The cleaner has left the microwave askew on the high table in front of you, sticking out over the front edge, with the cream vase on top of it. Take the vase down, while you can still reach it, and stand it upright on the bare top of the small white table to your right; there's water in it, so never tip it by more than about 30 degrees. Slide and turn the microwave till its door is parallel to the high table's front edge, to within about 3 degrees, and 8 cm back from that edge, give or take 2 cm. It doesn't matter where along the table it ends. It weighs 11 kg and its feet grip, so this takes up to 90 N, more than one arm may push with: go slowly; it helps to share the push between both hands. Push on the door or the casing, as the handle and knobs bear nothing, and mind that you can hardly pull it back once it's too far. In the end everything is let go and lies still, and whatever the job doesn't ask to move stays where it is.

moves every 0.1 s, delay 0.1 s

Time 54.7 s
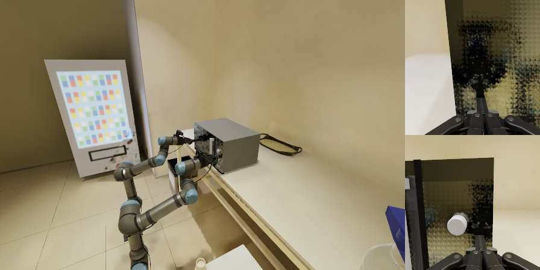C521 R533646528585499552552500415000 L485658623588518544544500410000

R500500500 L500500500
R489506494 L487505491
R494502497 L496499498
R496501498 L496501498
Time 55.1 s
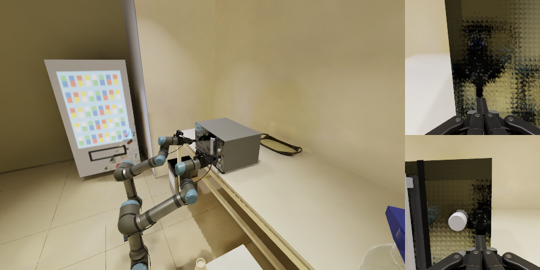C521 R532647528585500552552500415000 L485659623588518544544500410000

hold
R501504502 L500503502
R501509505500502500500 L501507504500501500500
R506506507 L506504506
R510500508 L510499507
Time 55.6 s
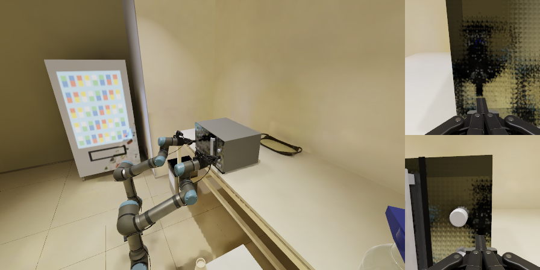C521 R532648528586499551551500414000 L485660624588518543544500410000

R515495507 L513493507
R514495508 L513494508
R515495507 L514494507
R500500500 L500500500
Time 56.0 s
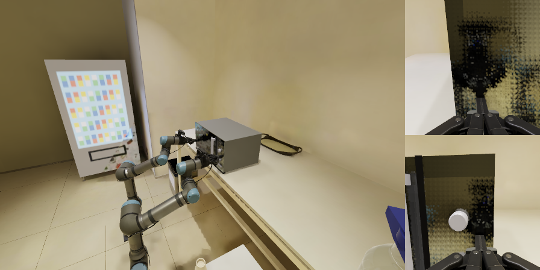C521 R535648530586499551551500414000 L488659625589518543544500410000

R500500500 L500500500
R487508494 L487510492
R489506496 L493503496
R501499501 L501499502
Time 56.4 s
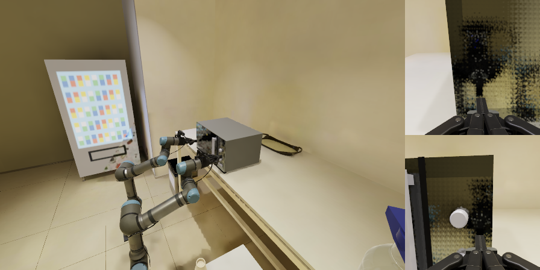C521 R534648530586500551551500414000 L488660625588518543544500410000

R510497505 L509496506
R515496508 L513495509
R515497509 L514496509
R514496509 L514495510
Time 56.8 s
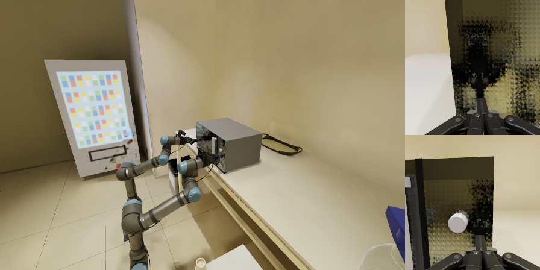C521 R537647531586499551551500414000 L490659626589518543544500410000

R500500500 L500500500
R500500500 L500500500
R490509494 L504495505
R495502497 L502498503
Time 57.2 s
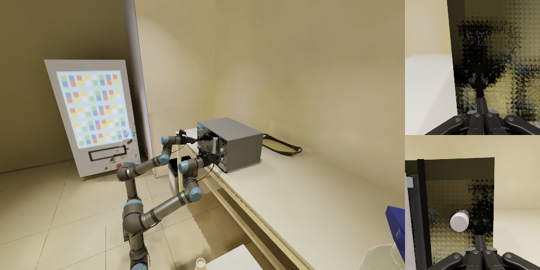C521 R538647531586500551551500414000 L491659627589518543544500410000

R498505498 L497504497
R502509500500499500500 L494508494500499500500
R507506503 L499505497
R510499505 L507498502
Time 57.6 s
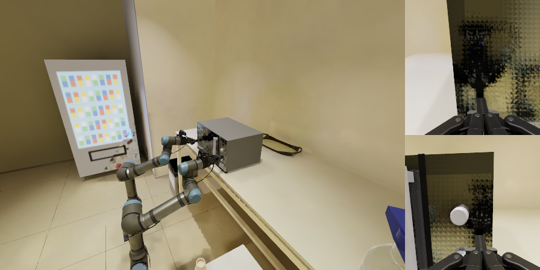C521 R537649531586500551551500414000 L491660627588518543544500410000

R514494507 L513493507
R515496508 L514494507
R500500500 L500500500
R500500500 L500500500
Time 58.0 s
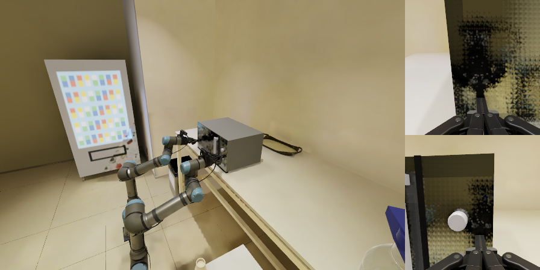C521 R540648532586499551551500414000 L494659628588518544544500410000

R502499501 L490509493
R502499501 L491506495
L496500499
R499505501 L498503502
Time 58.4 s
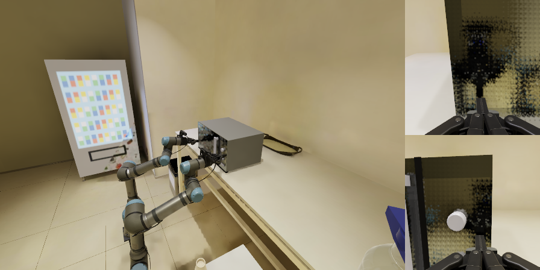C521 R540647532586500552552500414000 L492661627588518544544500410000

R496509502500501500500 L497507503500502500500
R501506504 L501505504
R506498506 L507499505
R513493507 L511495506
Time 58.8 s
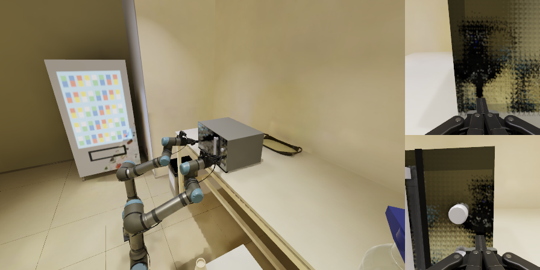C521 R540649533586500551551500414000 L492662628589518542543500410000

R514495508 L512495507
R500500500 L500500500
R500500500 L500500500
R485508493 L496499499
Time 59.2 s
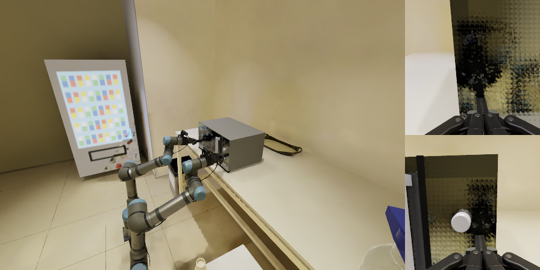C521 R544648534586499551551500414000 L494662629589518542543500410000

R487507494 L497500499
R496499498 L497502499
hold
R505497501 L504498501
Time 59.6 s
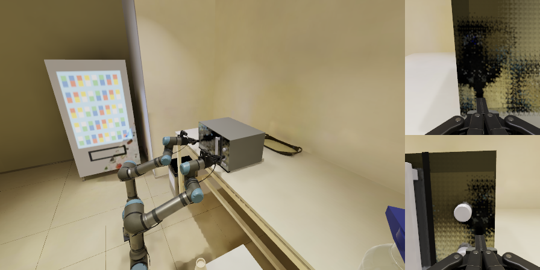C521 R540650533586500551551500414000 L493662628589518542543500410000

R511497502 L509497501
R516496503500499500500 L513496502500499500500
R517497503 L513497503
R500500500 L500500500
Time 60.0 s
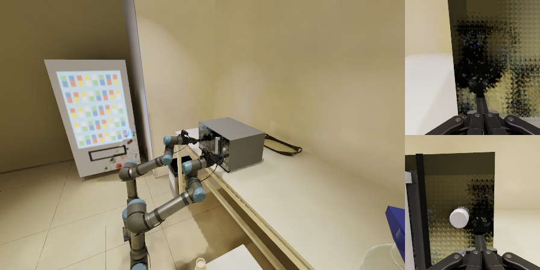C521 R544648533586499551551500414000 L495661629589518542543500410000

R500500500 L500500500
R495499499 L491501498
R496499499 L493503498
R501500503 L501499501
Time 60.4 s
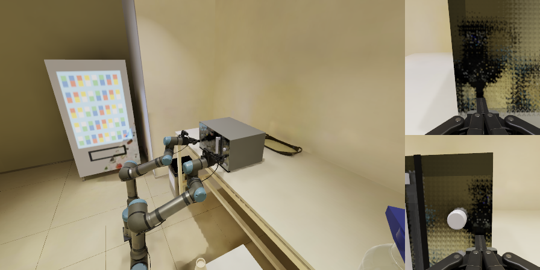C521 R544648533586500552552500414000 L495661629589518543544500410000

R507496507 L511496502
R510495511 L516495504
R511497511499499501500 L516496504
R500500500500500500500 L500500500
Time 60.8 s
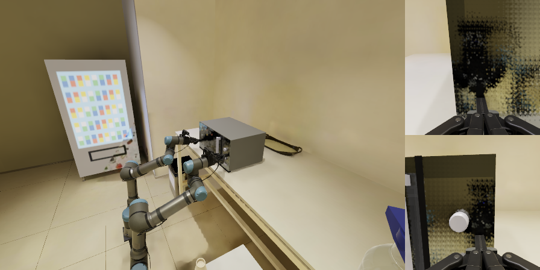C521 R545648534586500551551500414000 L497660629589518543544500410000

R500500500
R490509490
R488507489
R493500493
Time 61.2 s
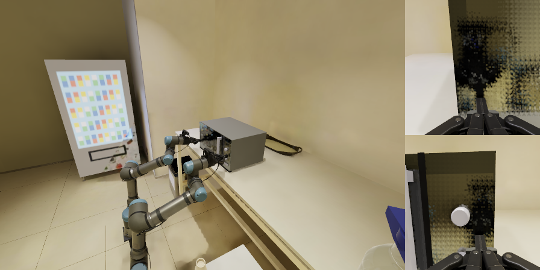C521 R545649534586500551551500414000 L497661629589518543544500410000

R502499499500499501500 L506499501
R510496503500498501500 L511497502
R513496505 L514497503500499500500
R500500500 L500500500
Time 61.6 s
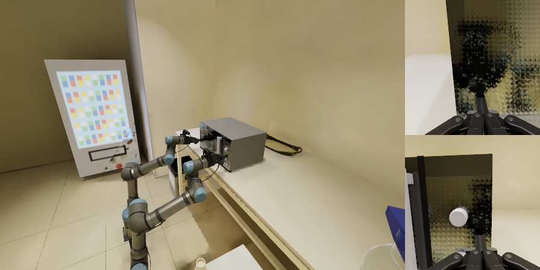C521 R546648533585500553553501415000 L498660629588518543544500410000

R500500500 L500500500500500500500
hold
R503497501 L498503499
hold
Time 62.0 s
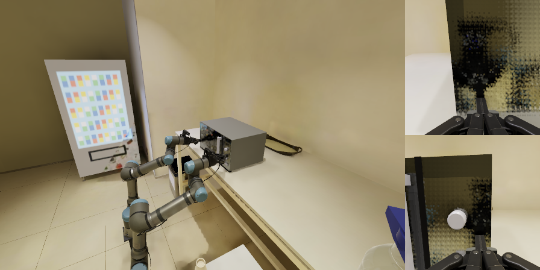C521 R546648533585500553553501415000 L498661629588518543544500410000

R505499504 L503498502
R509497508 L508497504500499499500
R509496509 L509497504
R499498503 L500499500
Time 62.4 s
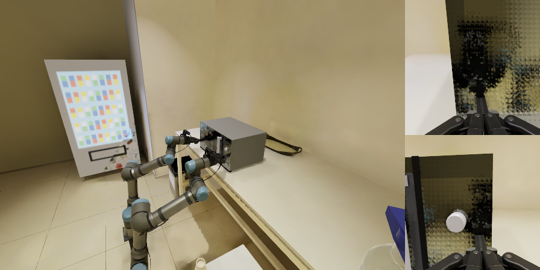C521 R548648534585501553553501415000 L499660630588518543544500410000

R500500500 L500500500500500500500
R500500500 L500500500
R501503497 L498502499
R498499499
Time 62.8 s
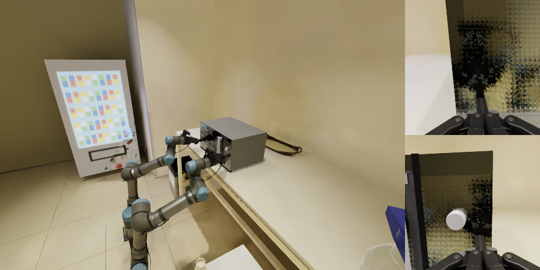C521 R548648535585501553553501415000 L499660630588518543544500410000

R499499499
R499499500
R499498500
hold
R494499497 L494500497
R489500494 L489500494
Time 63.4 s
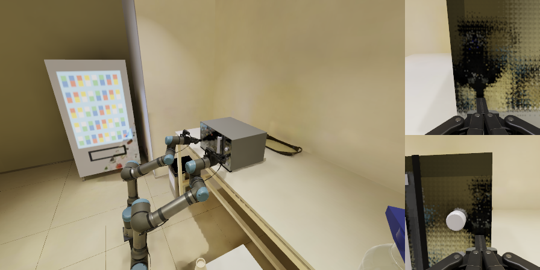C521 R548648534585500553553501415000 L498660629588518543544500410000

R485500492 L485500492
R485500492 L486499492
R485500493 L486500493
R485501493 L485499492
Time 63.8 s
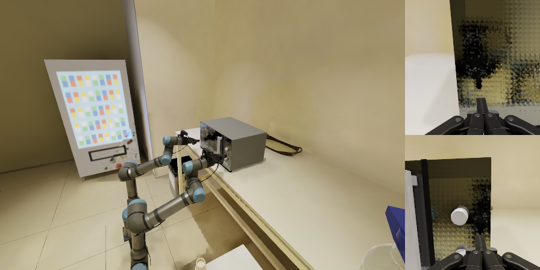C521 R543648532585500553553501415000 L493660627588518543544500410000

R486500493 L485500493
R488500493 L487499493
R491494494500500500540 L491495495500500500540
R494490496500500500540 L494489496500500500540
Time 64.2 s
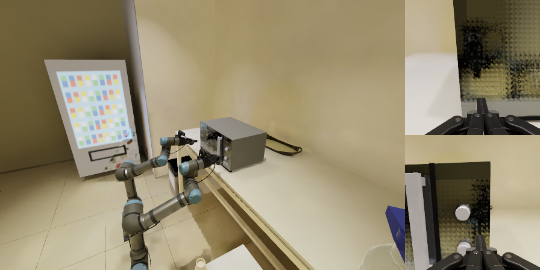C521 R538648529585500553553501415000 L488660625588518543544500410001

R495485497500500501540 L495484497500500500540
R495484498500500500540 L495483497500500500540
R496485497500500500540 L496484497500500500540
R498486498500500500540 L496484497500500500540
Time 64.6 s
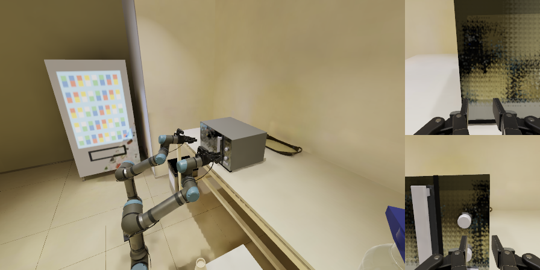C521 R535642528585500553553501415043 L486655623588518543544501410042

R497486497500500501539 L496485497500500500539
R498487498500500501526 L496486497500500500527
R499493499500500500515 L498492499500500500516
R501498500 L500496500
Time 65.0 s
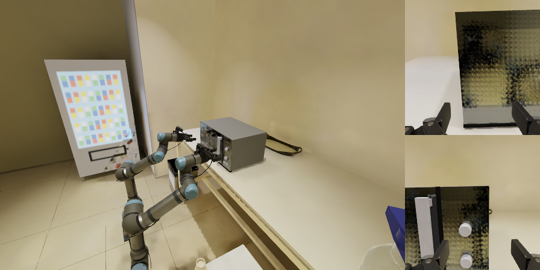C521 R534637527585500553553501415086 L484650622588518543544501410085

R502502500
R502502500
hold
hold
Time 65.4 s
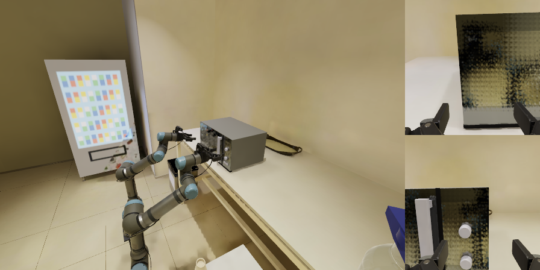C521 R534637527585500553553501415087 L484649622588518543544501410087

hold
hold
hold
hold
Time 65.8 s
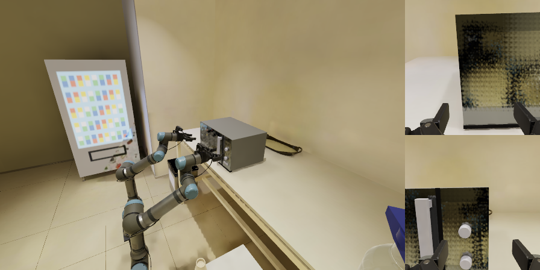C521 R534637527585500553553501415087 L485649622588518543544501410087

hold
hold
hold
hold
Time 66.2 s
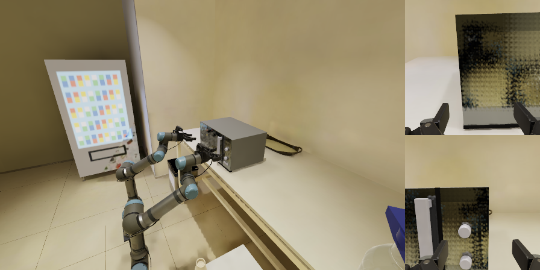C521 R534637527585500553553501415087 L485649622588518543544501410087

hold
hold
hold
hold
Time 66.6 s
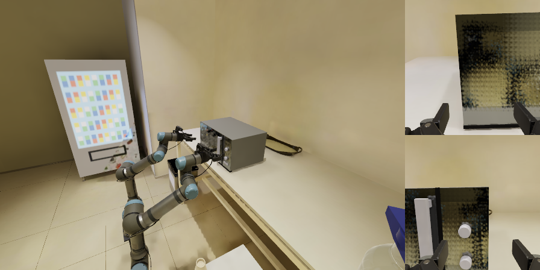C521 R534637527585500553553501415087 L485649622588518543544501410087

done
